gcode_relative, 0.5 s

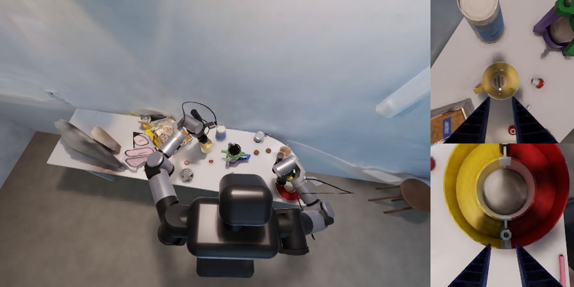R 270 -353 73, -6 -25 -97, -96 29 -2, 37. L 513 146 168, 14 -25 -96, -87 -50 0, 33. Camera -1 53 1270, 40 2 -92, 2 -100 -1

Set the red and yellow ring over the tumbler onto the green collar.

T1 G91 G1 X-4.7 Y-7.2 Z-30.5 A0.4 B0.6 C0.0 S38.2
T2 G91 G1 X0.0 Y0.0 Z0.0 A0.0 B0.0 C0.0 S34.3
